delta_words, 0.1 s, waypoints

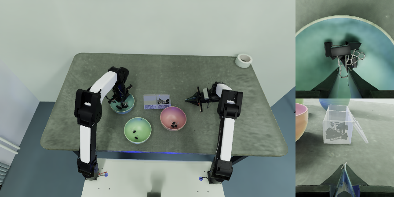R 257 895 600, -97 25 3, 2 -7 100, 0. L -142 854 561, 0 100 -1, 71 1 70, 12. Camera 922, 1 83 56, 100 -1 0

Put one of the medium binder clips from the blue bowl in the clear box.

R right 0 tipaway 0 L right 20 up 42 near 6 ccw 1 close 12
